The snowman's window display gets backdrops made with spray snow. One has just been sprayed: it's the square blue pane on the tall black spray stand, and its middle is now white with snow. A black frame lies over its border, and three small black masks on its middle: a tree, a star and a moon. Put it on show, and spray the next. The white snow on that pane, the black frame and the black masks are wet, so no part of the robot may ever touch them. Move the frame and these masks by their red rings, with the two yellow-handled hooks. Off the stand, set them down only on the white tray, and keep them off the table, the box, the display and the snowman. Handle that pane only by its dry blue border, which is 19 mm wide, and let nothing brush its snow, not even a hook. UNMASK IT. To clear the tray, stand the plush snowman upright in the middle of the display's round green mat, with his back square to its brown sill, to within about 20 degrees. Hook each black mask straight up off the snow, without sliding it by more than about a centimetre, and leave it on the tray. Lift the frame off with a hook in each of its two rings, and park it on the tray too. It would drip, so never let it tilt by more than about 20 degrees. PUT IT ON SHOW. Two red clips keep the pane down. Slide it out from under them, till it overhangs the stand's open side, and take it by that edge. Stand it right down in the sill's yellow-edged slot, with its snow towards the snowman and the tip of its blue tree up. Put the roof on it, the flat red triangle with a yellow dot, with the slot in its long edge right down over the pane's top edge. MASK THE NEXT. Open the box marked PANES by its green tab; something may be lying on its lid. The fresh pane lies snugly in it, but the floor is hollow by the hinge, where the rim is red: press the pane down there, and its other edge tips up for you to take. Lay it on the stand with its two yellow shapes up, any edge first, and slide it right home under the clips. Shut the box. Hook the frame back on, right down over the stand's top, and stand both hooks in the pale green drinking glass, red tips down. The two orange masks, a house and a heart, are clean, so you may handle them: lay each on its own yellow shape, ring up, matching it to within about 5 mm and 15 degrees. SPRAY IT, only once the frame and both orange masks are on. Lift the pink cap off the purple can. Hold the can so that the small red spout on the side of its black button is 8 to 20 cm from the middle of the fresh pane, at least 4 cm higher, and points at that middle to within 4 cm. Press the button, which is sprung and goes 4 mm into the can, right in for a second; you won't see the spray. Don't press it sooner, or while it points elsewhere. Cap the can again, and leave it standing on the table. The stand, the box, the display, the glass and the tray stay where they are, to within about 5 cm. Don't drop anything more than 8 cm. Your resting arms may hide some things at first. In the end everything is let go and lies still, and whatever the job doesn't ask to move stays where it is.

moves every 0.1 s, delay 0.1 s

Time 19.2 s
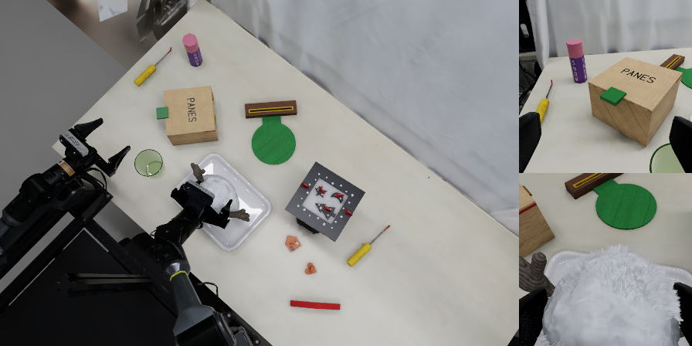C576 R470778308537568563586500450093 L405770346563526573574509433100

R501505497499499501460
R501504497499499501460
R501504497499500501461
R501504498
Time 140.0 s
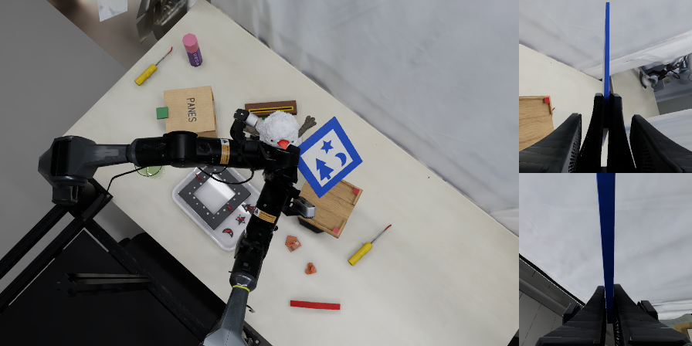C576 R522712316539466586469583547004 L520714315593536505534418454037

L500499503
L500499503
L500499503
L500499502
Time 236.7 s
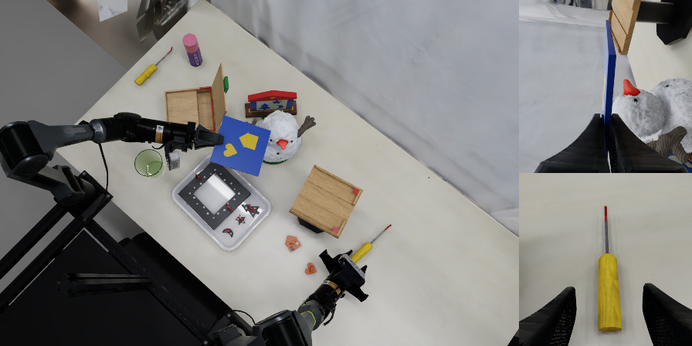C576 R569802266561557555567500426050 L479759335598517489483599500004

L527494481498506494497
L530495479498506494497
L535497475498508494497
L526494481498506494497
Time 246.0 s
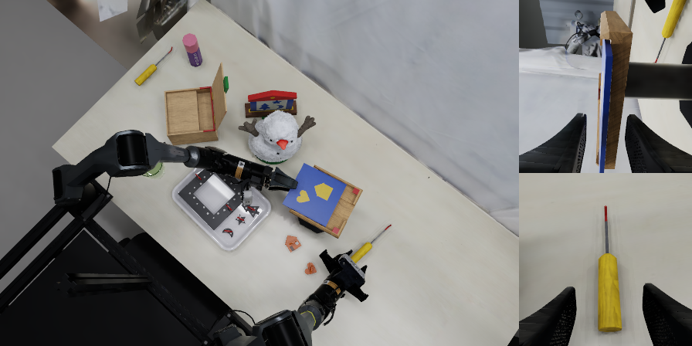C576 R569802266561557555567500426050 L525781312595499468500600498030

L485498510
L488497507
L492498504
L494500503
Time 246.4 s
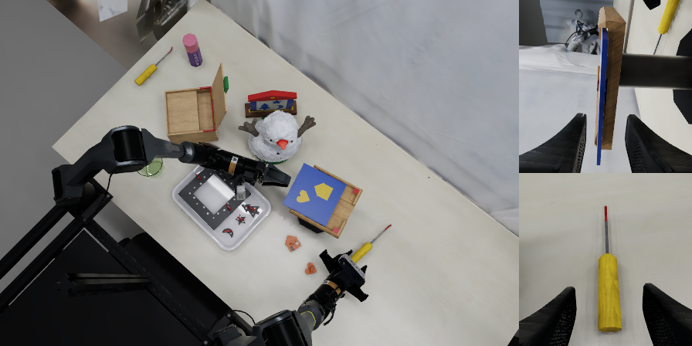C576 R569802266561557555567500426050 L521781314595499468500600498030

L496503502
L497506501
L498508500
L499511500
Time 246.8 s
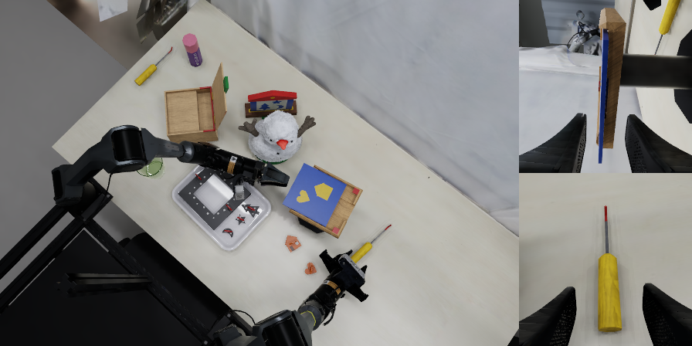C576 R569802266561557555567500426050 L521781314595498467501600499030

L499512501
L499508502
L499505502
L499502502
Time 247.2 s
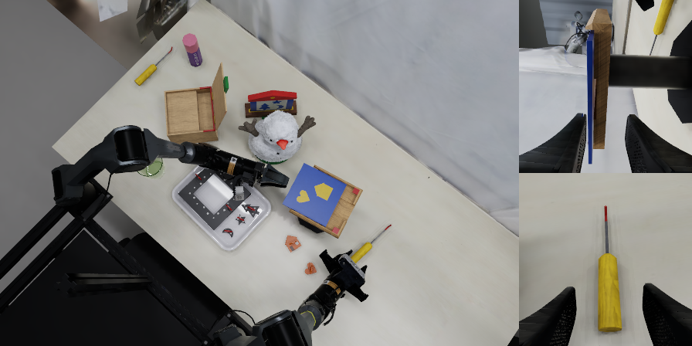C576 R569802266561557555567500426050 L521784314594499467501600499030

L499502502
L499503502
L499503502
L499503502
L499503501
L499502501
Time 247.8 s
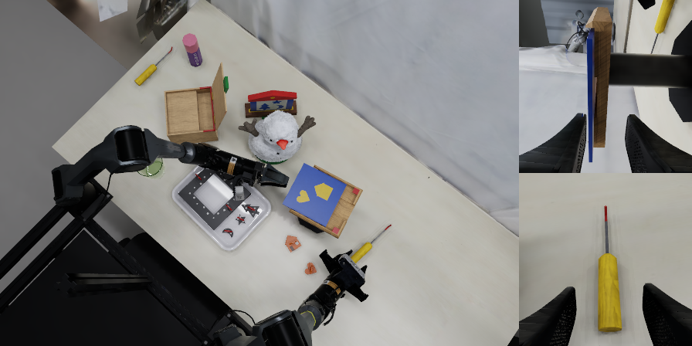C576 R569802266561557555567500426050 L521784314595498468501600499030

hold
hold
hold
L505502498
L509505495
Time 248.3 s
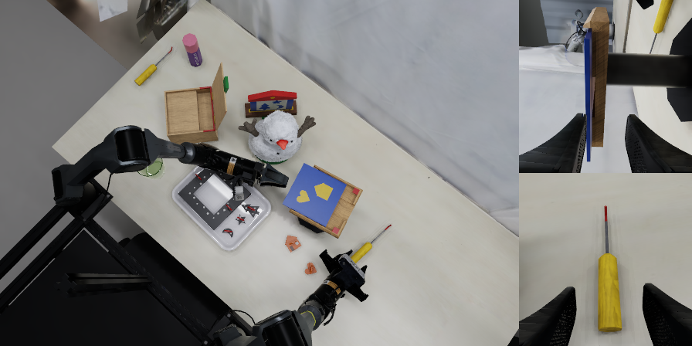C576 R569802266561557555567500426050 L520785314595499468501600499030

L512503494
L514499492
L516496492
L516496492
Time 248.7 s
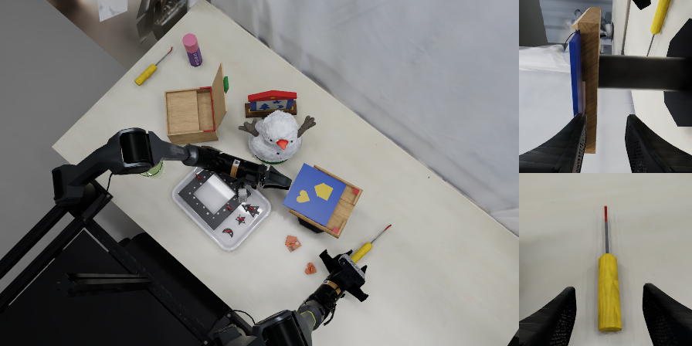C576 R569802266561557555567500426050 L523786313595499468501600499030

L516496492
L515497492
L513496493
L511495494
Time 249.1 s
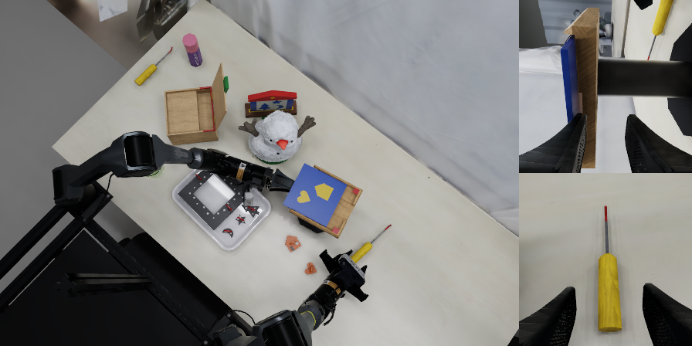C576 R569802266561557555567500426050 L528787310595499468501600500030

L511494495
L510493495
L510493495
L511492494
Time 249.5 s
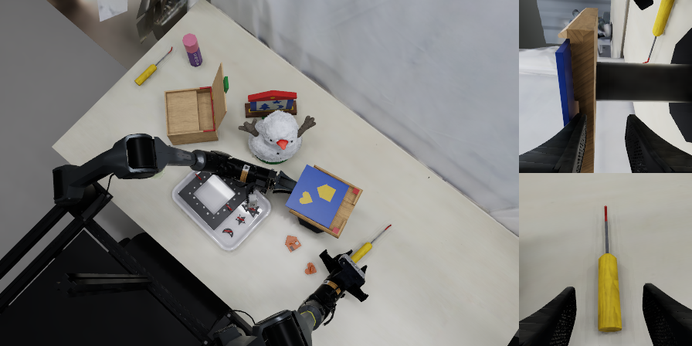C576 R569802266561557555567500426050 L529787310595499468500600500030

L511492494
L509492493
L507492492
L506493491
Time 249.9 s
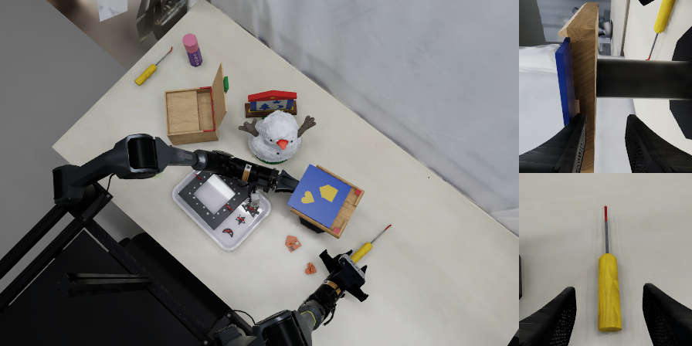C576 R569802266561557555567500426050 L531787310595500469500600499030

L505492491
L505492491
L505493492
L505492492
L505492491
L504495493
L502497496
L501498497
L499500497
L494500500
L488499504
L485499507
